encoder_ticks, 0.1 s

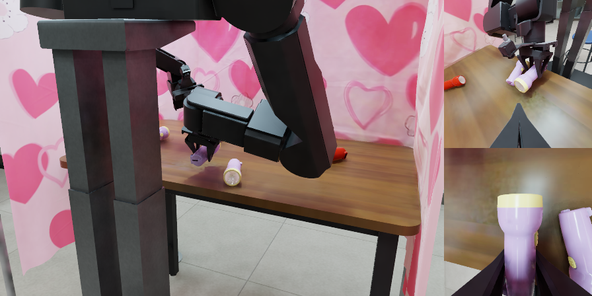R joints -33 8 87 -110 -15 -89 89, 282 43 55, 32 22 -92, 9 -98 -20, 35. L joints 79 -31 -111 66 -8 -49 76, 407 121 141, -58 -72 -38, -70 68 -21, 0. Camera -569 -399 377, 87 40 -30, 42 -91 0
1678,2136,3042,796,1880,1034,3065,35,2943,1699,786,2800,1953,1489,2916,0

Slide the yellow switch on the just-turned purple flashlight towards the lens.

1729,2120,3016,832,1904,1031,3065,20,2943,1695,788,2807,1957,1489,2913,0
